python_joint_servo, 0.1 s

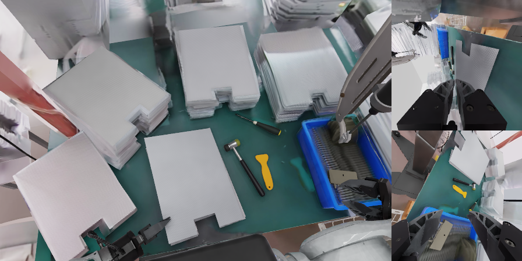R joints -107 49 1 -121 -32 -20 -68, 110 -413 162, 51 46 -73, 73 23 65, 57. L joints 30 -4 50 -126 68 12 34, 153 75 76, 39 -88 -28, -2 29 -96, 2. Camera 97 0 790, 40 -9 -91, -21 -98 0
right.servo_j([-1.866, 0.863, 0.019, -2.115, -0.554, -0.356, -1.181])
right.gripper.move(0.057)
left.servo_j([0.518, -0.069, 0.876, -2.206, 1.192, 0.215, 0.594])
left.gripper.move(0.002)

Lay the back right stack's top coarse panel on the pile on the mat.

right.gripper.move(0.058)
left.gripper.move(0.000)
